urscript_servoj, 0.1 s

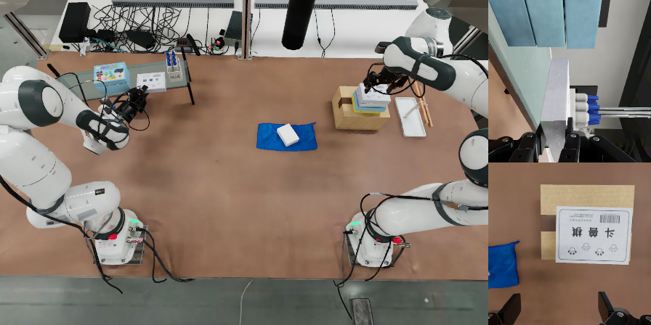R joints 22 -10 -22 -127 -3 118 0, 499 -530 301, 0 2 -100, 2 -100 -2, 88. L joints 15 13 -8 -153 -143 103 83, 568 453 201, 89 -46 -1, 1 0 100, 25. Camera -204 25 1159, 40 -2 -91, 1 -100 2
servoj([0.3804, -0.1831, -0.3844, -2.2112, -0.0438, 2.0601, 0.0057]) # right
rq_move(2) # right
servoj([0.2680, 0.2205, -0.1312, -2.6734, -2.4979, 1.7941, 1.4512]) # left
rq_move(184) # left

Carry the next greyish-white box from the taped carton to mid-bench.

servoj([0.3538, -0.1963, -0.4005, -2.2061, -0.0807, 2.0415, 0.0052]) # right
rq_move(1) # right
servoj([0.2694, 0.2857, -0.1284, -2.6364, -2.5401, 1.7714, 1.4856]) # left
rq_move(255) # left
